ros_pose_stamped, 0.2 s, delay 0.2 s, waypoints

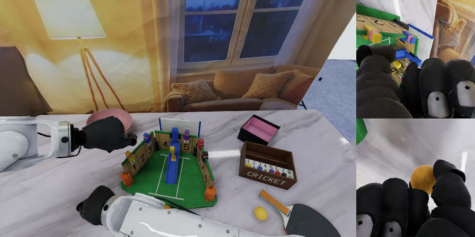R 334 249 56, 3 24 -97, -74 -64 -18, 35, tips -59 -106 192, -48 -153 203, -50 -116 104, -25 -109 113, -14 -106 107. L 480 168 224, 39 -13 -91, 45 -84 31, 30, tips -22 119 209, -9 146 209, -23 116 122, -2 109 119, 11 106 111. Camera 164 -9 619, 72 1 -69, 0 -100 -2
right_pose: {position: {x: 0.3340, y: 0.2489, z: 0.0555}, orientation: {x: -0.906, y: 0.405, z: 0.036, w: 0.116}}
right_gripper: {position: 0.0355}
right_thumb: {thumb_x: -0.0595, thumb_y: -0.1062, thumb_z: 0.1920}
right_index: {index_x: -0.0482, index_y: -0.1533, index_z: 0.2031}
right_middle: {middle_x: -0.0499, middle_y: -0.1160, middle_z: 0.1038}
right_ring: {ring_x: -0.0255, ring_y: -0.1088, ring_z: 0.1129}
right_little: {little_x: -0.0141, little_y: -0.1065, little_z: 0.1074}
left_pose: {position: {x: 0.4801, y: 0.1684, z: 0.2243}, orientation: {x: 0.943, y: 0.259, z: 0.172, w: 0.118}}
left_gripper: {position: 0.0297}
left_thumb: {thumb_x: -0.0223, thumb_y: 0.1187, thumb_z: 0.2085}
left_index: {index_x: -0.0092, index_y: 0.1458, index_z: 0.2086}
left_middle: {middle_x: -0.0233, middle_y: 0.1164, middle_z: 0.1218}
left_ring: {ring_x: -0.0024, ring_y: 0.1095, ring_z: 0.1193}
left_little: {little_x: 0.0112, little_y: 0.1061, little_z: 0.1114}

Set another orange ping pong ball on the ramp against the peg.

right_pose: {position: {x: 0.3623, y: 0.2198, z: 0.1073}, orientation: {x: -0.914, y: 0.385, z: 0.001, w: 0.126}}
right_gripper: {position: 0.0000}
right_thumb: {thumb_x: -0.0595, thumb_y: -0.1063, thumb_z: 0.1919}
left_pose: {position: {x: 0.4778, y: 0.2015, z: 0.2252}, orientation: {x: 0.922, y: 0.336, z: 0.139, w: 0.133}}
left_gripper: {position: 0.0316}
left_thumb: {thumb_x: -0.0209, thumb_y: 0.1199, thumb_z: 0.2079}
left_index: {index_x: -0.0088, index_y: 0.1449, index_z: 0.2081}
